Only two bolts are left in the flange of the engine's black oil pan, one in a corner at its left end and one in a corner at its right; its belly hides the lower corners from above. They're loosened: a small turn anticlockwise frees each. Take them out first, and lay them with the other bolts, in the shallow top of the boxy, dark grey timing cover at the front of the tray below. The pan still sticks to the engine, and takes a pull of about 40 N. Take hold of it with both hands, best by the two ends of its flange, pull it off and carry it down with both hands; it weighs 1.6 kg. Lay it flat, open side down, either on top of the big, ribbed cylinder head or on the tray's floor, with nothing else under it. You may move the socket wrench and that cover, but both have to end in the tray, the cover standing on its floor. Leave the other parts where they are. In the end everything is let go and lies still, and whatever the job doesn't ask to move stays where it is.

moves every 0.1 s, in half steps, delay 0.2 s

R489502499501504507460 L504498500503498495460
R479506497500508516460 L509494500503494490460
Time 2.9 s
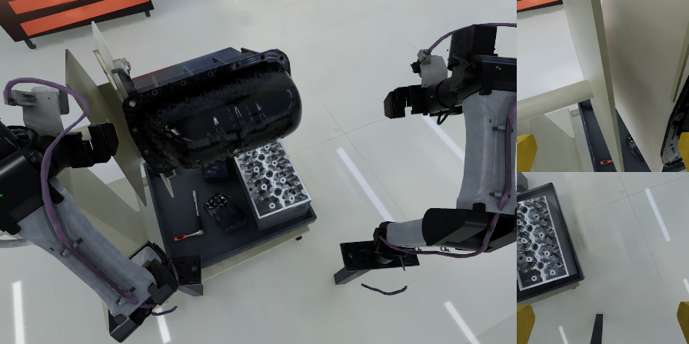C562 R589639364497588548600499508094 L413611334494557582599496511095

R458510493501512531460 L517490503506490481460
R441508490502516542469 L522484501509488475472
R429504488504520550478 L523480499511484472481
R425498490507522554493 L521478500510482469495
R425500490505522558500 L522476501510482466500
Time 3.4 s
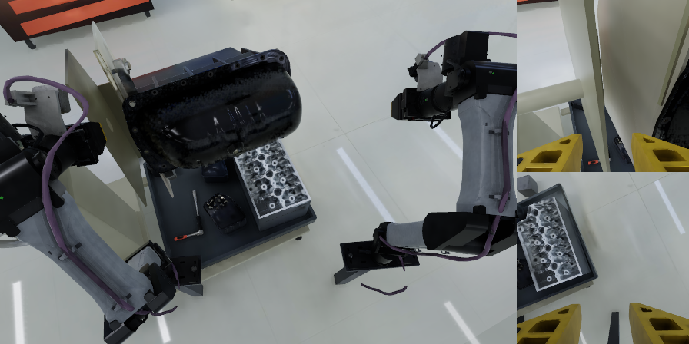C562 R584642362491588547599510501028 L415610334497557582598486514030

R426498493502522558500 L521474500510482466500
R427496496502522558500 L520470497510482466500
R424496497501522560500 L520468497511482467500
R426494498499522559500 L520468497510482466500
R428492499499520559500 L520472497508482465500
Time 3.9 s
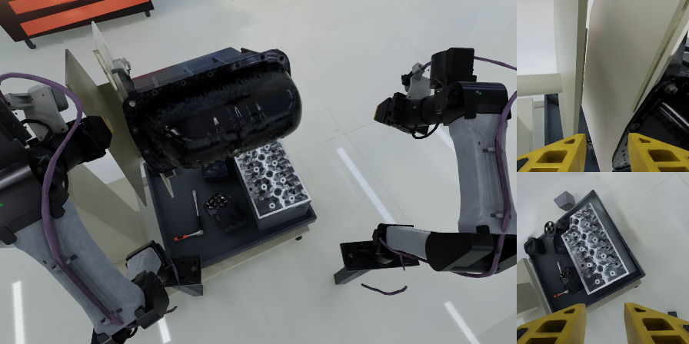C562 R573643360473583549592536489025 L419609334501555583592468520028

R428488501499520559500 L518470496507482467500
R428490501498518561500 L517472498505482466500
R430486502498518561500 L516476500505482466500
R432484503498516561500 L513480501503482463500
R433482506498514561500 L511484504502482464500
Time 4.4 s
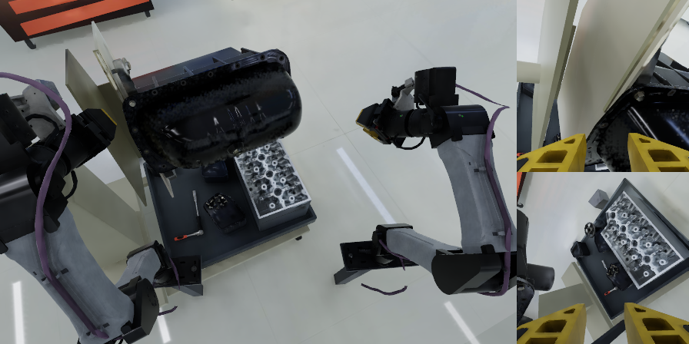C562 R559646358453572551571565474025 L424605333506552585581447526028

R432480508495514562500 L511480504502482464500
R433478509495512562500 L515482506500484463500
R432474510495510562500 L510482506500482463500
R434474511495510562500 L509486509497482464500
R433472513495508562500 L510490510497482464500
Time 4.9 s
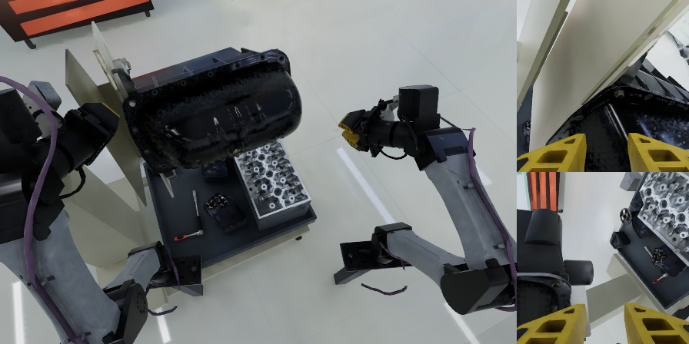C562 R548647358437557553544582463025 L428604333511551586565431532028

R432470515495506562500 L511492513494482465500
R433468518497504563500 L510494515493480467500
R434464520498500561500 L507496520491478470500
R438464521499498555500 L503500523491478475500
R444462522501496547500 L500502521491478479500
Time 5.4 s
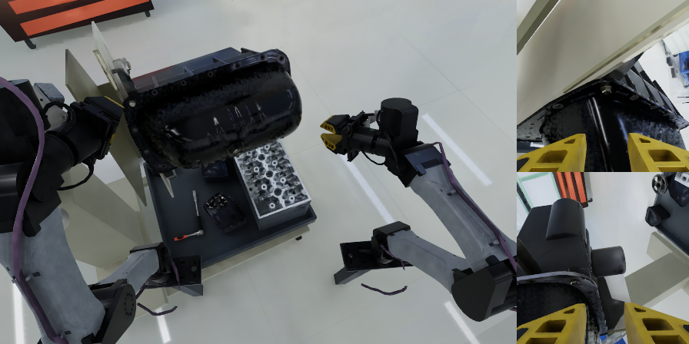C562 R538649359426541552516587454025 L432604335516552584548421539028

R462462515506496535500 L494498515496482486500
R469464510507494529500 L495498513498484492500
R473468508507494524500 L494498510500486496500
R472476505506492522500 L498498512500488496500
R473484503504492518500 L496500516500488496500
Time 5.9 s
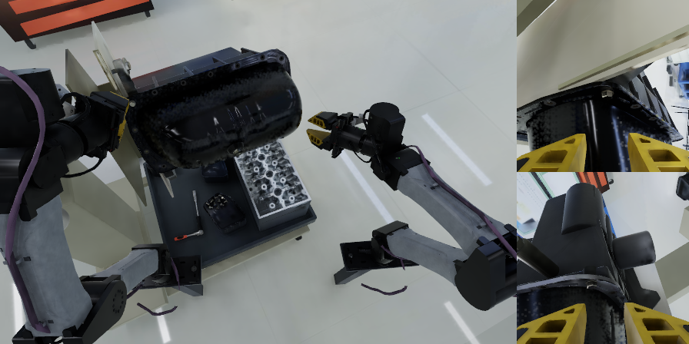C562 R530648363418524552494587450025 L434607338516556581534420549028

R478482502506492515500 L496502516499488497500
R478482502507492513500 L496504519500490500500
R477484501507490513500 L496506520500490500500
R478488499506490510500 L494506519500490500500
R483488497505492507500 L493502517502492501500
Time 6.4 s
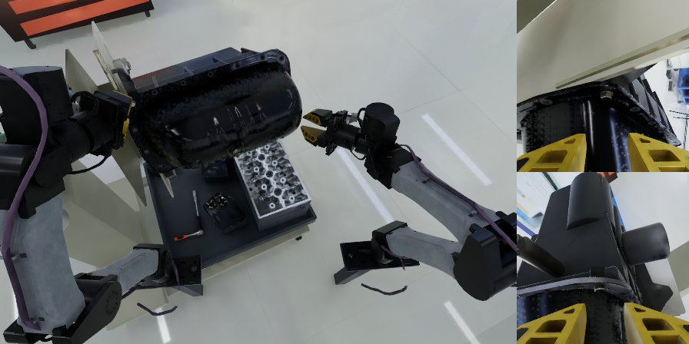C562 R527647365415518550489586450025 L434608339514557581531420551028

R489486496506494506500 L493498512502494501500
R490486492506494506500 L495496509
R492488493504494505500 L496496507
R492490493504494505500 L496496507
R492492493505496503500 L497496505
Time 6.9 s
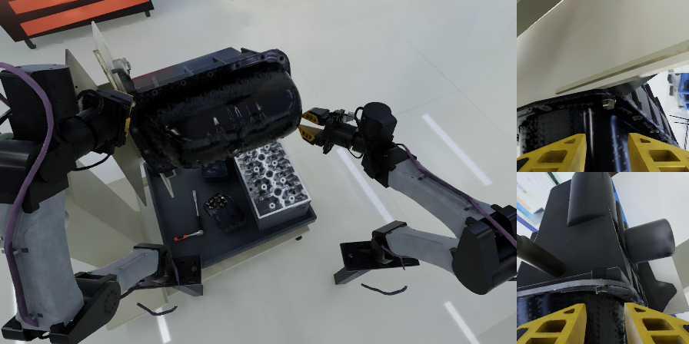C562 R525647366414515548487586450025 L434609341511557581529420552028

R492492493505496503500 L497494505
R494494494503496502500 L497496505
R493494496 L497494505
R495494497 L497494505
R495494497 L497494505
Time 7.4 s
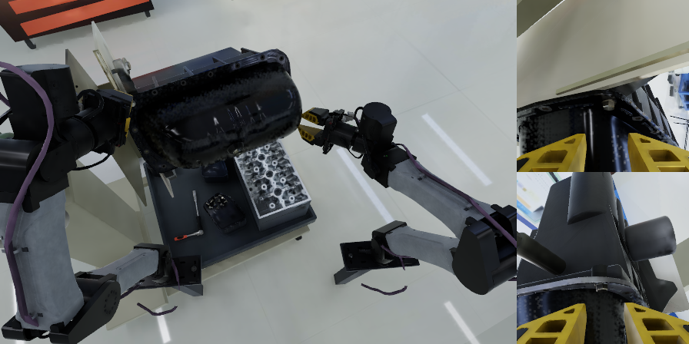C562 R525647366413515548487586450025 L434609341511557581529420553028

R495494497 L497494505
R495494497 L497494505
R495494497503496502500 L498494503
R496494495 L499494502
R496494495 L500494500
R496494495 L500496500
R497494496 L500496500
R497494496 L500496500
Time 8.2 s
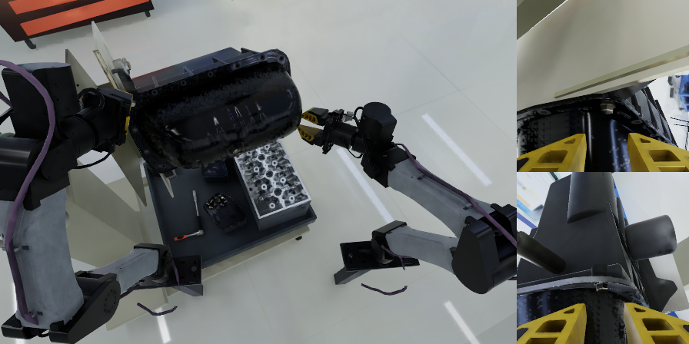C562 R524646366413514547487586450025 L434609342510557581529420553028

R497494496
R497494496
R497496498
R497496498
R497496498
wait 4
R489498503505494503500 L498504508505496503500
R479496509509490505500 L497512517507494504500
R482498508509490505500 L497514517505494503500
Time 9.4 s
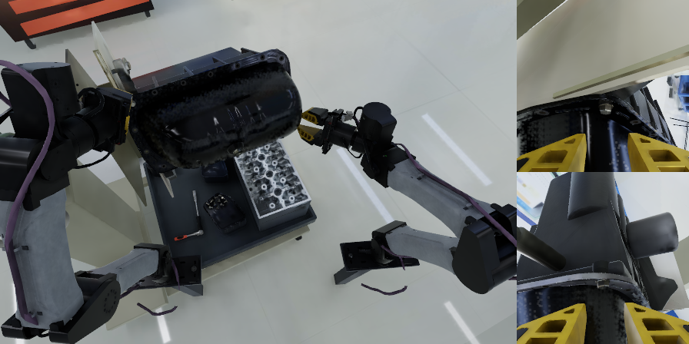C562 R524646365413513547487586451025 L434608342510557582529420552028

R480494507507490504500 L496516520504492505500
R481488505509490505500 L496510520504490505500
R480488507506492506500 L497516521504490505500
R487486507506494506500 L494512515503492504500
R487480507506494506500 L490512513501492503500
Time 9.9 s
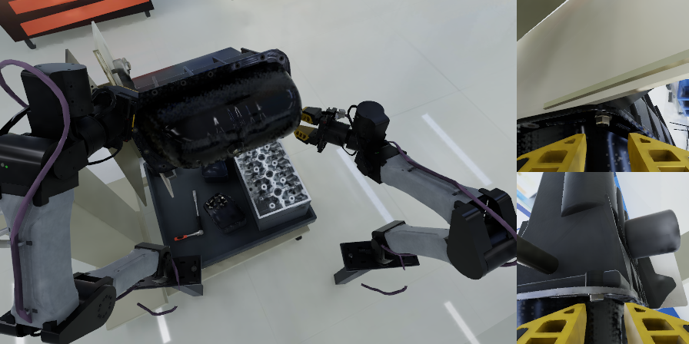C562 R520648367410511542488587452025 L434611346507555583530419551028

R486478508508494507500 L491510511503492504500
R488482509506496506500 L494514510501494503500
R488482509504496505500 L496516511
R489482512505498503500 L493514512
R490482510505498503500 L492512510
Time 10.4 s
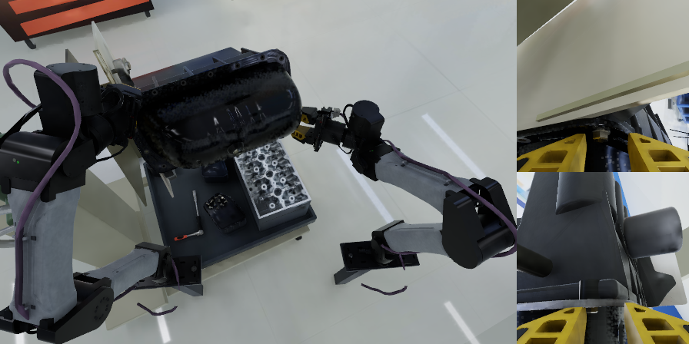C562 R518649368408509539489587452025 L434612348503553585530419550028

R491482511 L494514506
R490482510 L494514506
R491482511 L495514504
R491482511 L495514504
R491482511 L495514504
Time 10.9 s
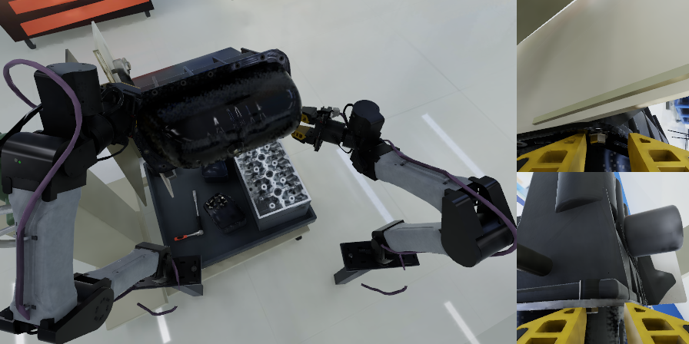C562 R518648368408508537489587452025 L434612349503552585529418549028

R491482511 L495514504
R491482511 L495514504
R491482511 L496512503
R491482511 L497510501
R491482511 L497510501
R491482511 L497510501
R491482511 L497508501
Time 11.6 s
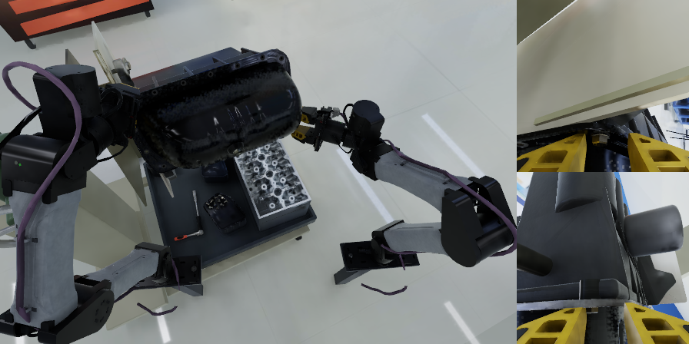C562 R518648368408508537489587452025 L434612349503551586529417548028

R491482511 L497510501
R491482511 L497510501
R491482511 L497508501
R491482511 L497508501
R491482511 L497510501
R491482511 L497508501
R491482511 L497510501
R491482511 L497510501
R491482511 L497508501
R491482511 L497508501
R491482511 L497510501
R491482511 L497508501
R494480506 L497508501
R499476502 L497510501
R502474497 L497510501
R503474495 L497508501
R502466497507502504500 L497508501
R500460500509502505500 L497510501
R501466503507502504500 L497508501
R502468505505504503500 L497510501
R503472504505504503500 L497510501
R503474504505504503500 L497510501
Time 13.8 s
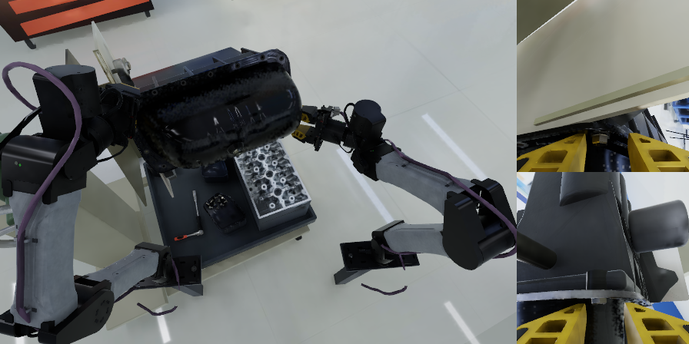C562 R518647367407507537488588453025 L434612349503551586529417548028

R503476504 L497510501
R503476504 L497508501
R503476504 L497508501
R503476504 L497508501
R503476504 L497508501
R503478504 L497508501
R503484504 L499508502
R502496501 L499508502
L497508501
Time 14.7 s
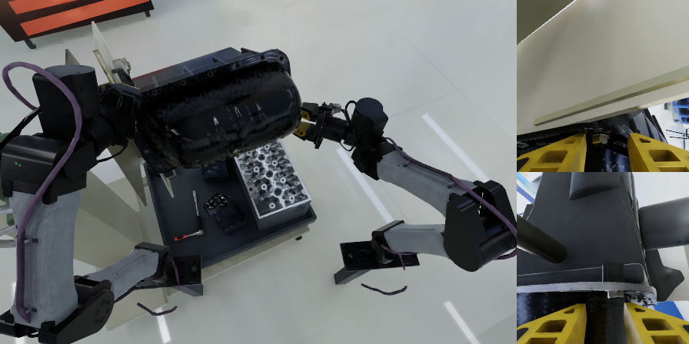C562 R518643367408505538487589456025 L434612349503551586529417548028

R502506501 L497508501
R500506500 L499508502
R500506500 L497508501
R500506500 L497508501
R500506500 L497508501
R502506501 L497508501
R502506501 L497508501
R502506501 L499508502
R500506500 L499508502
R502506501 L497508501
R502506501 L499508502
R500506500 L497508501
R498512503497498498506 L497508501
R497516505495498497506 L499508502
R497518505495498497500 L499508502
R495522509493498496500 L497508501
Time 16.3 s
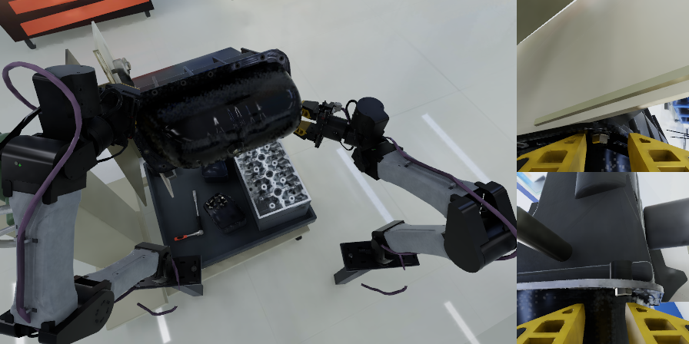C562 R518642367408504538486589457028 L434612349503551586529417548028

R494526510493498496500 L497508501
R494526510493498496500 L497508501
R493522508495498497500 L497508501
R495516504 L499508502
R497512505 L497508501
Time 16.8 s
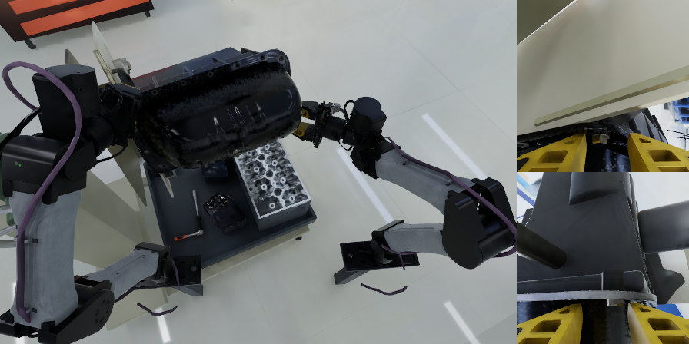C562 R518644368408506538487588455030 L434612349503551586529417548028

R496512503 L497508501
R496512503 L499508502
R496512503 L499508502
R496512503 L497508501
R496512503 L497508501
R498510503 L497508501
R499506502 L499508502
R499504502 L497508501
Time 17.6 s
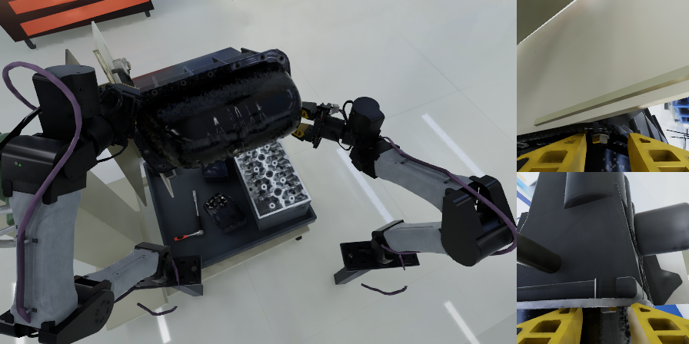C562 R517646368408507538488588454030 L434612349503551586529417548028

R499504502 L497508501
R501504503 L497508501
R501504503 L499508502
R501504503 L497508501
R501504503 L497508501
R501504503 L499508502
R501504503 L497508501
R501504503 L497508501
R501504503 L499508502
R501504503 L499508502
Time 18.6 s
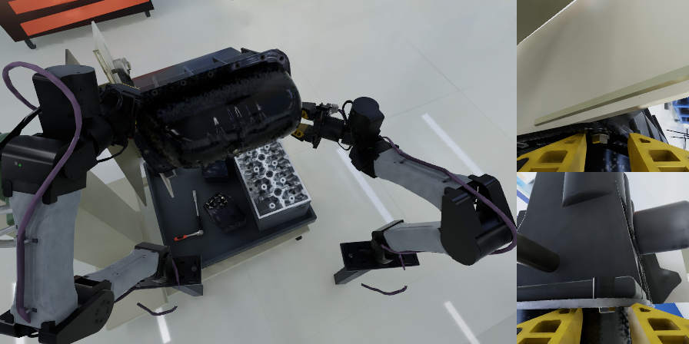C562 R517646368407507537488588454030 L434612349503551586529417548028

R501504503 L497508501
R501502503 L497508501
R501504503 L497508501
R501504503 L499508502
R501504503 L497508501
R501502503498502499470 L497508501496498503473
R500502504500502500470 L497508501496498503472
R500502504500502500488 L498502503499498502490
R500502504500502500491 L499502506500498500493
R501502503504498489491 L500500504505492487493
R501502503511494476491 L500500504513486473493
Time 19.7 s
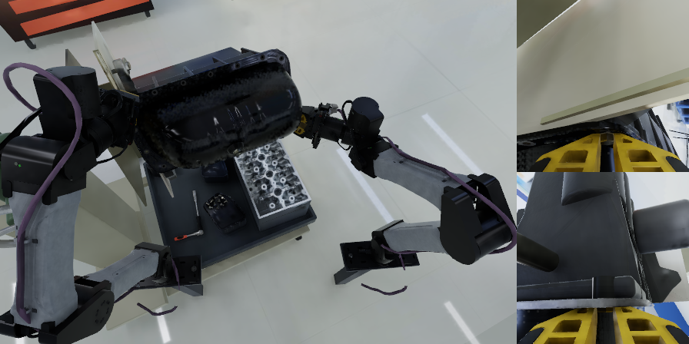C562 R517646368407506536488588454010 L433612348503552585530418549008

R502504501514490467490 L502500505517482461493
R502504501520488461490 L500498504519478453493
R502504501521488462490 L501498503518480455493
R503504499522488464490 L501498503516480454493
R504502497521490471490 L502498501514484462493
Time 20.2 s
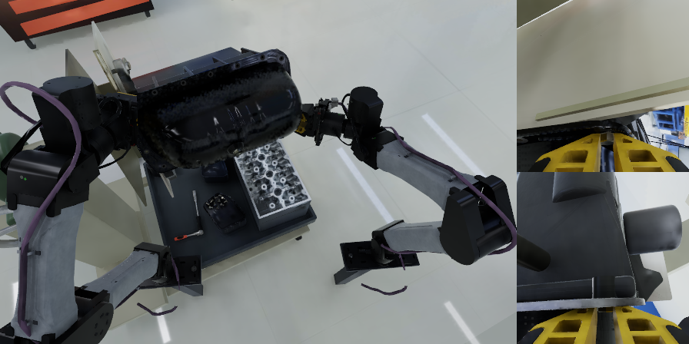C562 R516646368407518531503590457011 L434613348504544590513411543008

R505502496518492476490 L503496499510486469493
R508498490513494484490 L506494494505490478493
R509496484508496490490 L507492488503492486493
R511494481506498494490 L507490483501494489493
R513492477 L510490478502498492493
